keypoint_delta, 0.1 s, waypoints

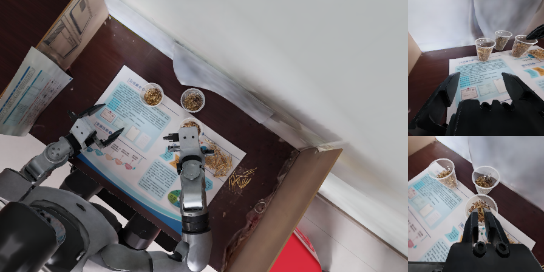R -48 1112 94, -7 70 71, 100 0 10, 10. L -260 1125 135, 74 36 57, 60 2 -80, 77. Camera 1187, -1 100 8, 100 1 0

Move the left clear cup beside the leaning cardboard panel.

R499482500498499499507499500 L527511513496501505500503497
